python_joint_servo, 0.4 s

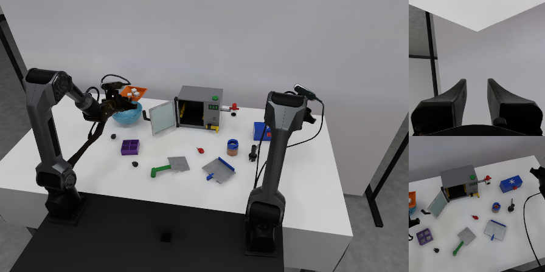R joints -12 118 -67 57 -27 -34, 518 -449 196, 75 -48 -45, 59 80 14, 24. L joints -6 105 -41 -1 -39 2, 464 267 200, 93 -8 -36, 8 100 0, 10. Camera -498 -229 888, 75 13 -65, 18 -98 0
right.servo_j([-0.213, 2.063, -1.166, 0.988, -0.473, -0.594])
right.gripper.move(0.024)
left.servo_j([-0.105, 1.836, -0.715, -0.022, -0.686, 0.041])
left.gripper.move(0.010)

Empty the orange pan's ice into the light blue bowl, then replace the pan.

left.servo_j([0.128, 1.921, -0.870, 0.398, -0.669, -0.207])
left.gripper.move(0.000)
